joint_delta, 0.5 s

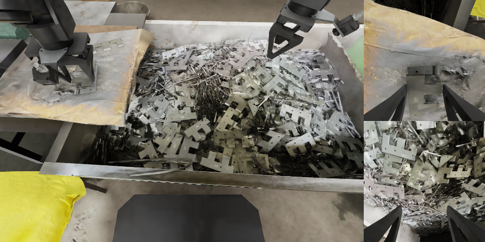R joints -105 43 115 -91 83 -14 -70, 588 -214 245, 5 7 -100, -85 52 -1, 65. L joints 103 -49 -111 113 -60 -69 60, 509 270 221, -1 7 -100, -16 99 7, 51. Torso joints 187. Base. Camera 219 23 503, 51 0 -86, 0 -100 0

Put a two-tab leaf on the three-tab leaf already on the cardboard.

R500500500500500500500501 L473497508498500499479486
